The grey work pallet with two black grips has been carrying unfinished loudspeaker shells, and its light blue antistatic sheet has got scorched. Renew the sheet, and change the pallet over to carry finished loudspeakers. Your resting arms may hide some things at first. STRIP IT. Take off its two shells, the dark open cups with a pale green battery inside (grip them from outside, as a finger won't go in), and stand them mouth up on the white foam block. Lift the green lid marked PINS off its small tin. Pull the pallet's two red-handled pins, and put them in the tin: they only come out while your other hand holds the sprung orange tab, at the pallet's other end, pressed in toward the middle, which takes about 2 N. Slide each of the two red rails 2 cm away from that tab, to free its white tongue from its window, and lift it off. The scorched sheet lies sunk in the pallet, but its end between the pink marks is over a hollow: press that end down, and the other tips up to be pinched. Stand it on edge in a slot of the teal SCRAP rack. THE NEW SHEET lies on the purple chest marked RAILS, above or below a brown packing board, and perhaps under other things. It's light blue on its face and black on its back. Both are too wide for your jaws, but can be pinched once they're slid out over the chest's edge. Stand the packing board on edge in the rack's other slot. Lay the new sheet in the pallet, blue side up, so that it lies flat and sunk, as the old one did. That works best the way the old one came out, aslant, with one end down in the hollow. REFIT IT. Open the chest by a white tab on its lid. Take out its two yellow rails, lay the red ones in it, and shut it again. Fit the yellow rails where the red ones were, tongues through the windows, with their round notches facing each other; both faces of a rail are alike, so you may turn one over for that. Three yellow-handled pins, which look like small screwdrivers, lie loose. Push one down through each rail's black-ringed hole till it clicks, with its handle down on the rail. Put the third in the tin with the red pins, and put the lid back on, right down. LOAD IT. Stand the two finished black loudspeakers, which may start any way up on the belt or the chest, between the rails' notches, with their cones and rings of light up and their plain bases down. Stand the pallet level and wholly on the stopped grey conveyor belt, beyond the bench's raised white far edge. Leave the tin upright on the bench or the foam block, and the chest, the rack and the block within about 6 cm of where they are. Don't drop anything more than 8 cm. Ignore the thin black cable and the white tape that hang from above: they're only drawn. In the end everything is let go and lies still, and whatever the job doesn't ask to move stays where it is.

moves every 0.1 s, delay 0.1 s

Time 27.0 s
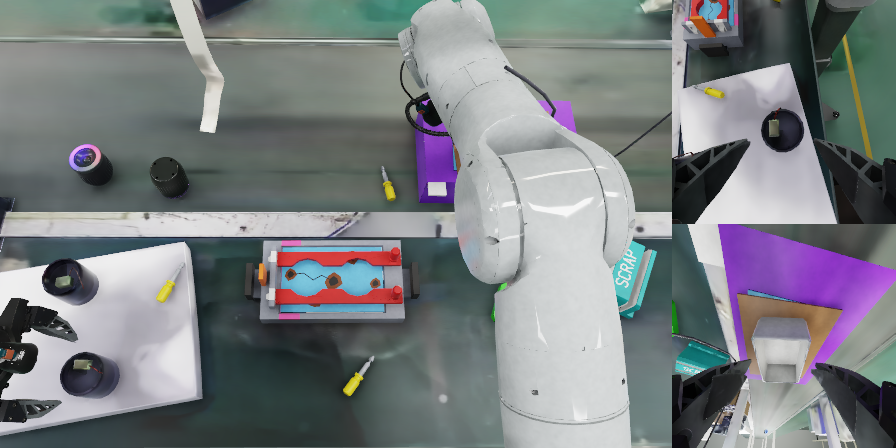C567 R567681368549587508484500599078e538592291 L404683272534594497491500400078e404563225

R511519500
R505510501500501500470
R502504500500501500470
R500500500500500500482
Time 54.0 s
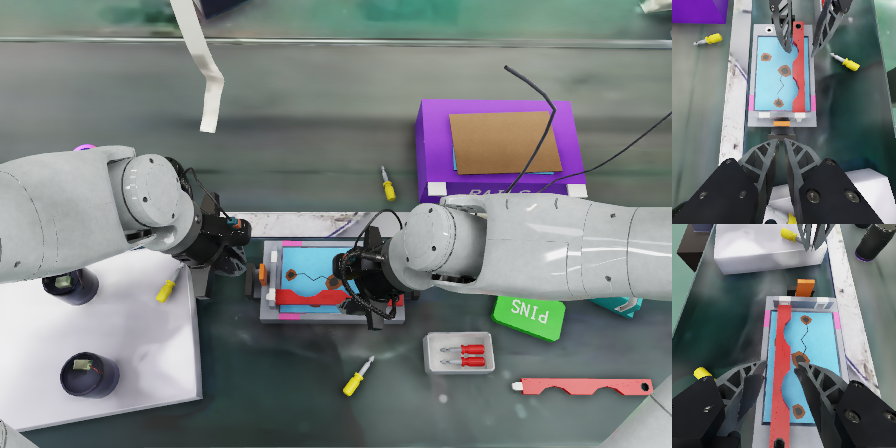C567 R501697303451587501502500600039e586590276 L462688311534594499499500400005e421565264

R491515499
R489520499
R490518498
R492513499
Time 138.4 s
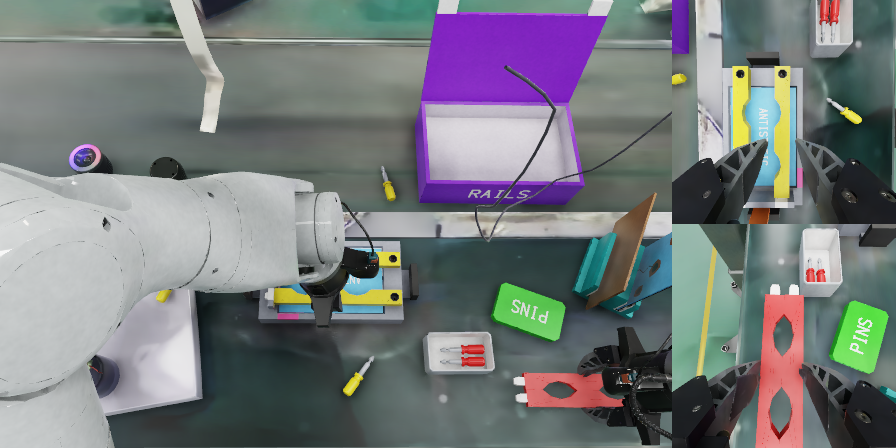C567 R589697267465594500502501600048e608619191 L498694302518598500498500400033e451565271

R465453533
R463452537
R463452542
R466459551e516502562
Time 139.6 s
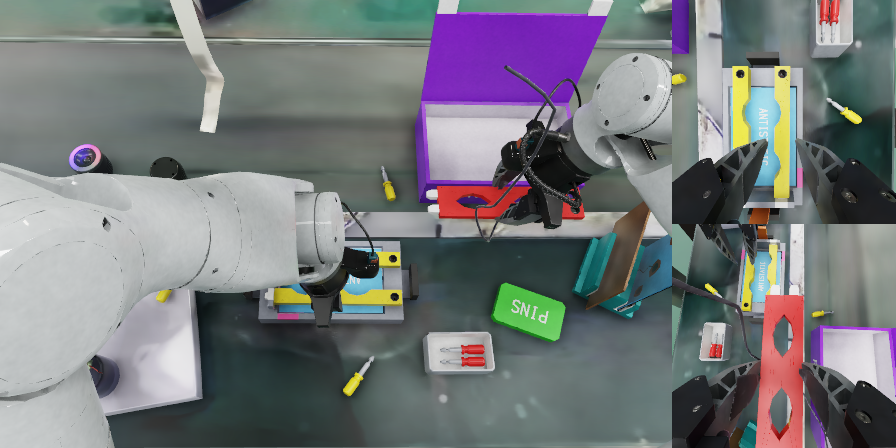C567 R558669332466594501501500600048e609620260 L498694302518598500498500400033e451565271

R517532559e470498543
R526540552e469499538
R531539548
R525535536
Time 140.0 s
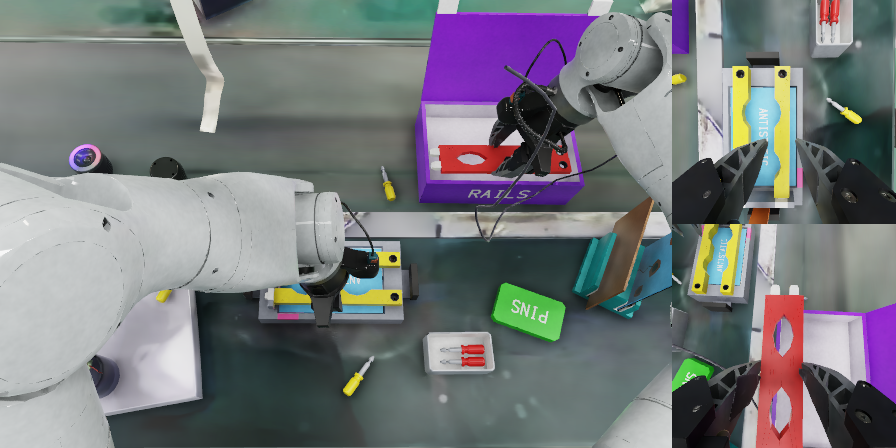C567 R565681355465594501500499600048e596621277 L498694302518598500498500400033e451565271

R516533524
R508531512
R502531504
R500529500
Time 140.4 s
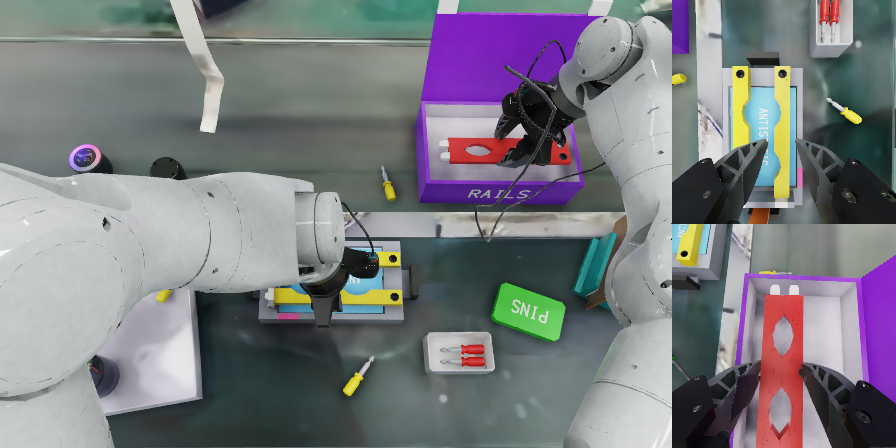C567 R570694364466594501501499600048e584626286 L498694302518598500498500400033e451565271

R499527499
R499518499
R499511499
R499504501500500500514e498496502
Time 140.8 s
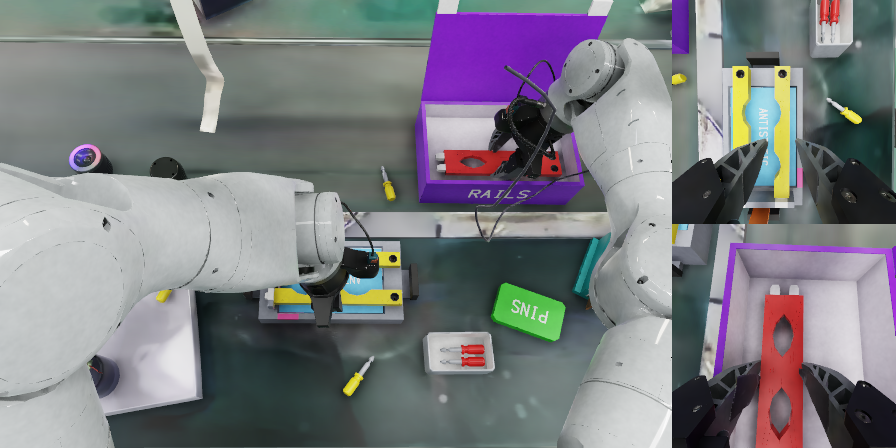C567 R571703364466594501501500600048e582629287 L498694302518598500498500400033e451565271

R499501501500500500508e498495502
R503499501500500498505
hold
hold
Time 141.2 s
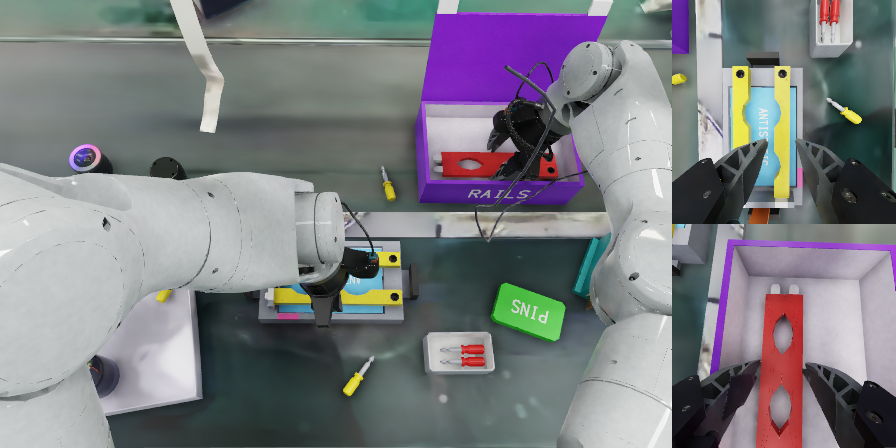C567 R570704364466594500502500600056e582629287 L498694302518598500498500400033e451565271

hold
R502494500
R504488500
R509476500
R513468500
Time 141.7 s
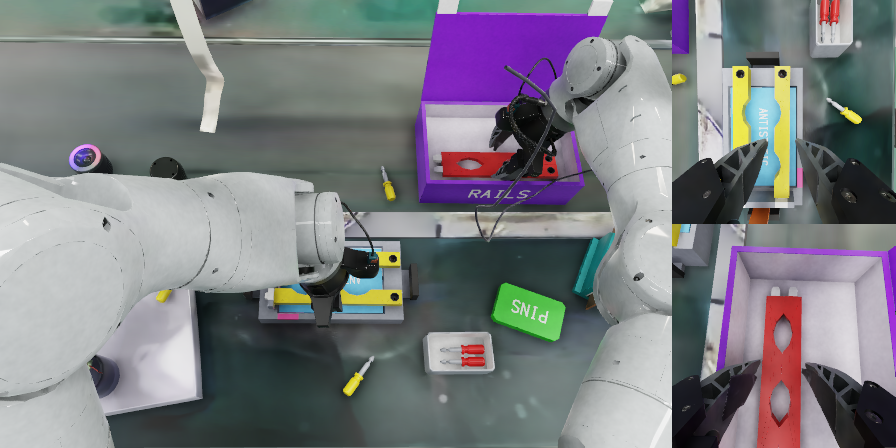C567 R571701364466594500501500600056e582627287 L498694302518598500498500400033e451565271

R512471501
R508480501
R504491500
R502496500
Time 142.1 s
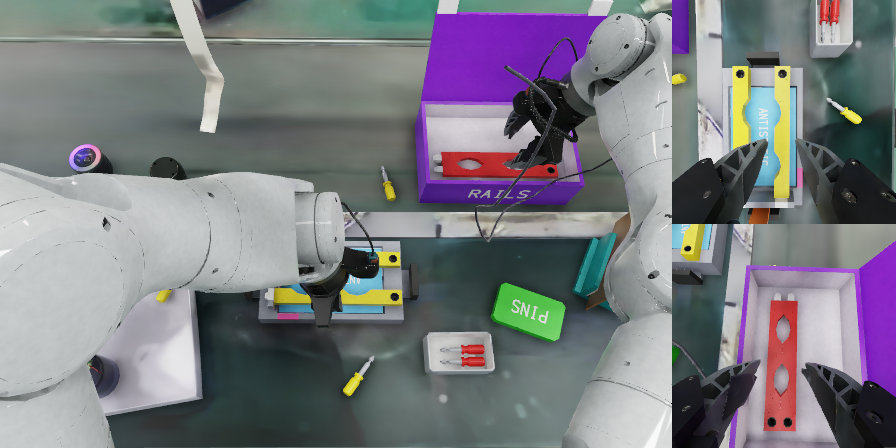C567 R574692364466594501502500600056e583623287 L498694302518598500498500400033e451565271

hold
hold
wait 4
R499492502502500499523 L495495501
R498485503504501498523 L489490501500500498500
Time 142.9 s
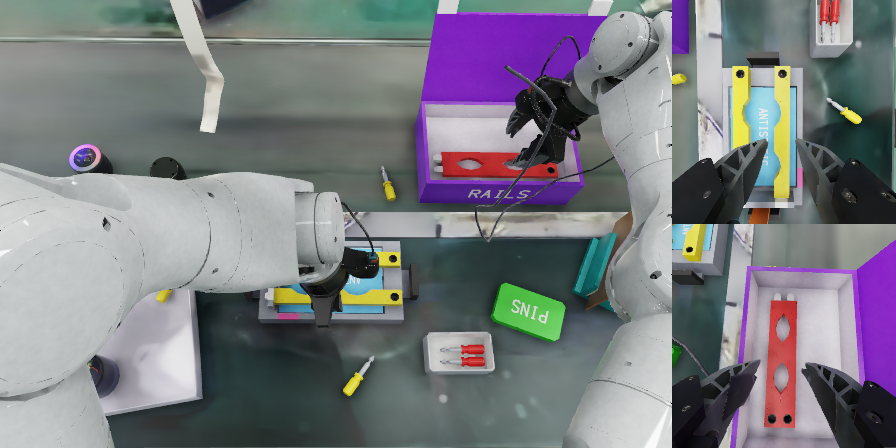C567 R575691364466594501502500600060e584622286 L498693302518598500498500400033e450564270

R494465508508501495514 L477481502500499495500
R491450511511501493500 L468474502500498494500
R487436515514501492500 L473478502500498495500
R487432515515502491500 L482485502500499496500
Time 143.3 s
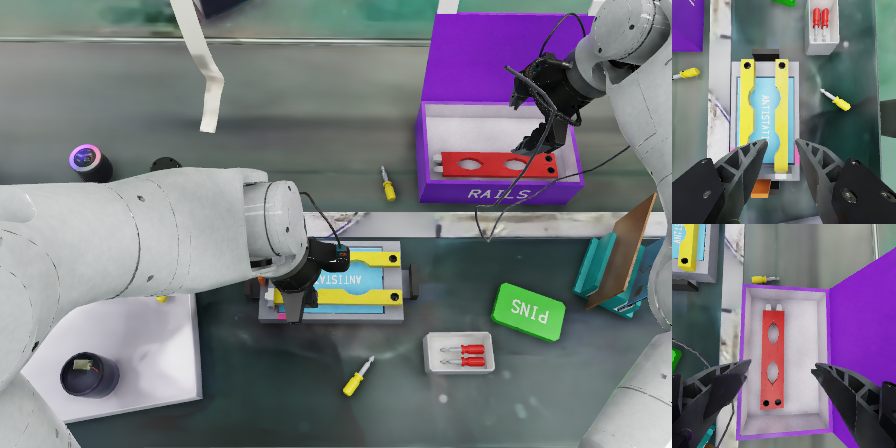C567 R572676368474596513504488599078e590615281 L489686302524597500499500400033e441561265

R480434522517501491500 L491493501
R474440529518501490500e493469498 L497497501
R462463540517502490500e479478512
R454482547516502489500
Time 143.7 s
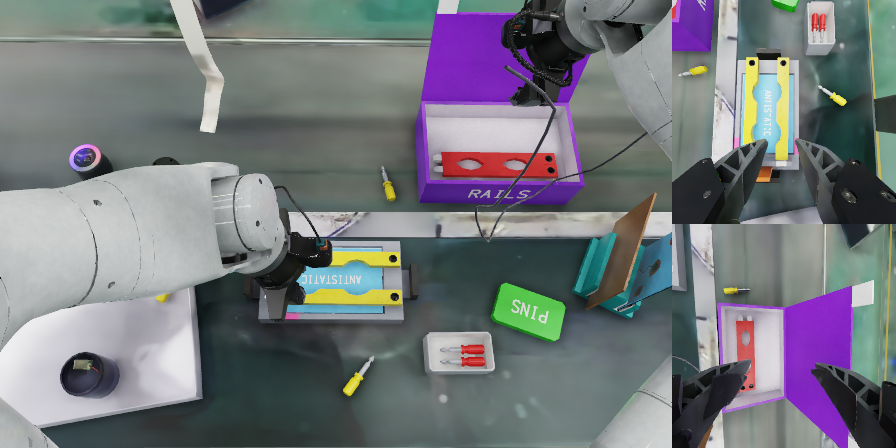C567 R564652378487592537506463593078e590605279 L486683302526597500499500400033e437559262

R453498546513501490500
R457503543512501492500
R470504531508501494500
R480504518504500496500
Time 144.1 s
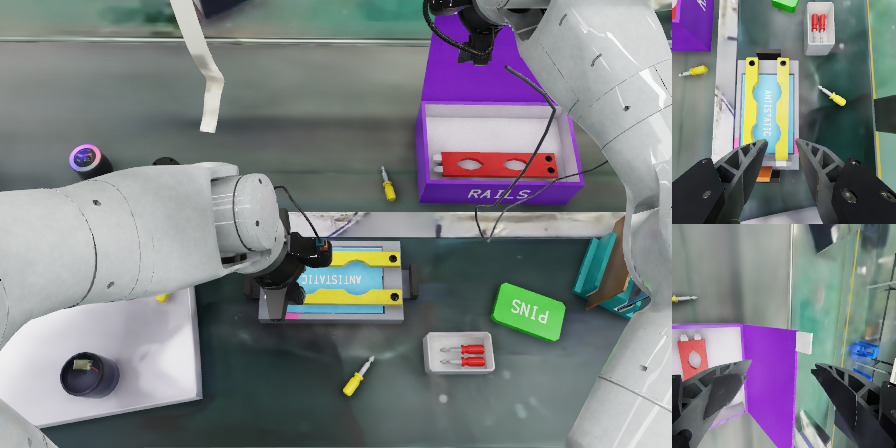C567 R547649396499584555502445584078e577603288 L486683302526597500499500400033e436559262

R492502509
R497503503
R500502501
hold
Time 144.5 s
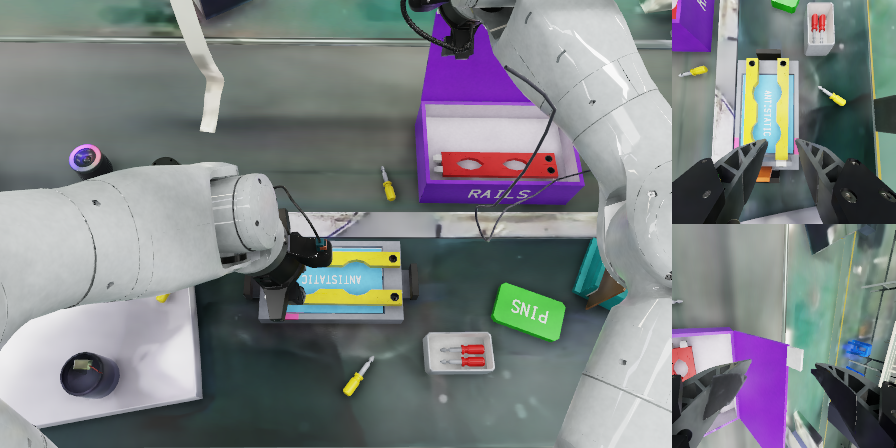C567 R543649399501582557501443582078e572603290 L486683302526596500499500400033e436559262

hold
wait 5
R500507502
R500514504
R500522505
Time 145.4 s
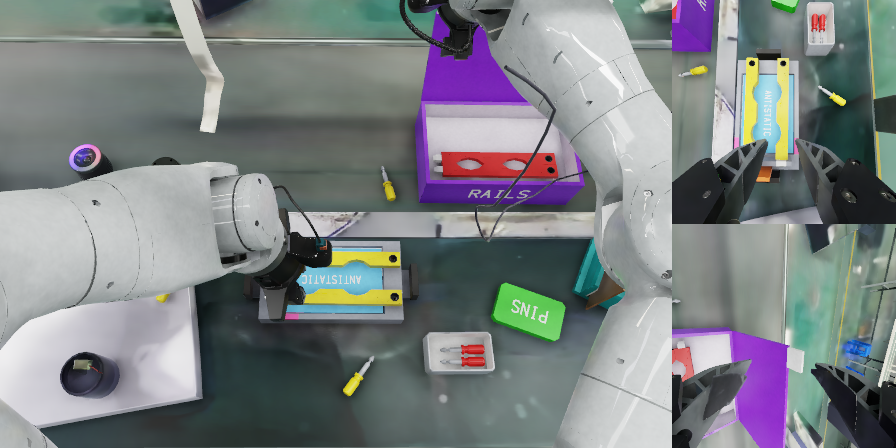C567 R543651400501582557501443582078e572604290 L486683302526597500499500400033e436559262

R500526506
R500519500
R500511493
R500503485
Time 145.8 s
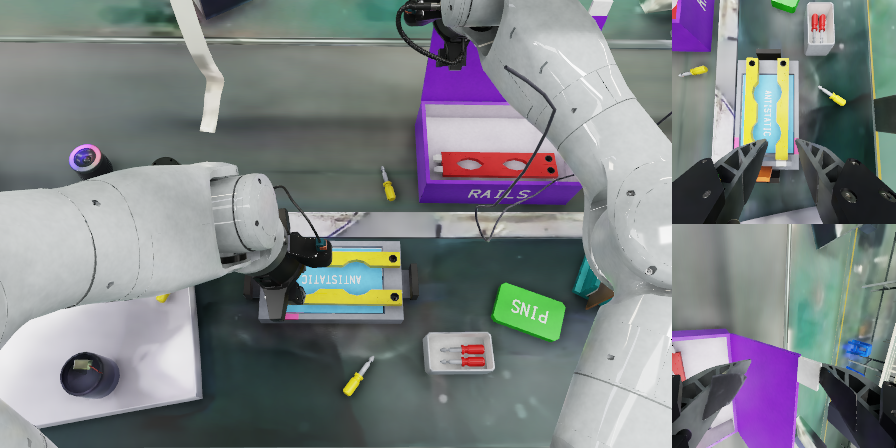C567 R543658401501581558501442581079e572607291 L486683302526597500499500400033e436559262

R499501478
R499499466
R498498456
R498501451
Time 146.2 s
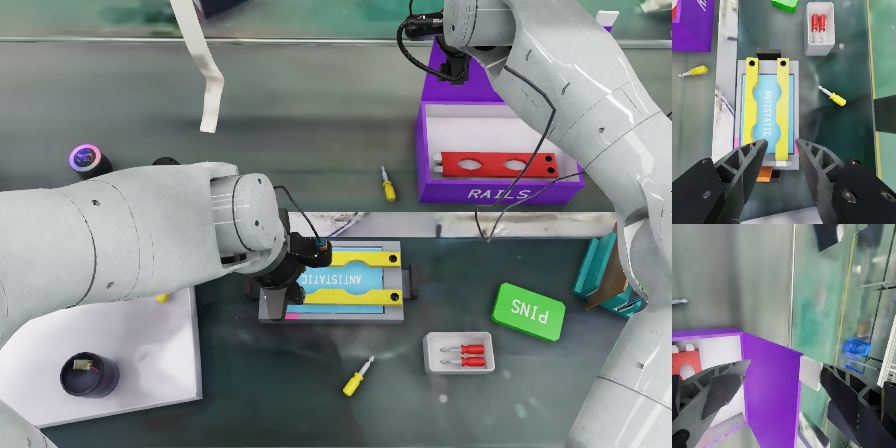C567 R543656392502581558501441581080e581606286 L486683302526597500499500400033e436559262

R498503450
R498508451
R498510452
R498516454
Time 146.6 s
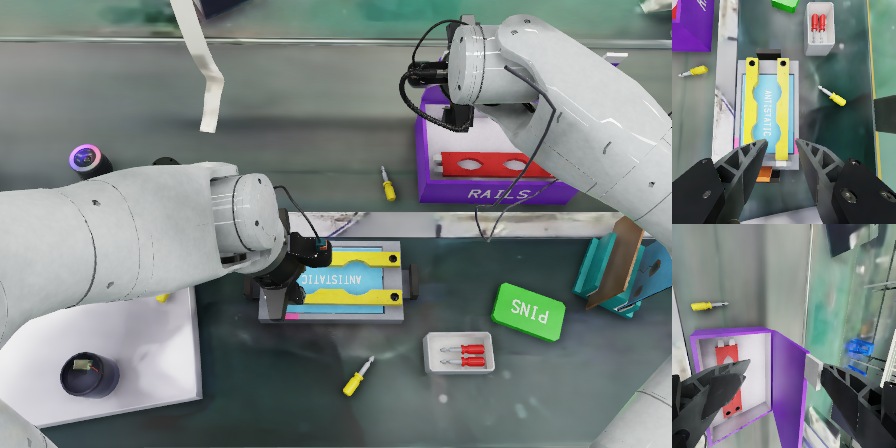C567 R543658373502582557501443582080e593606277 L486683302526597500499500400033e436559262

R498519456
R498526458
R498530461
R498535464
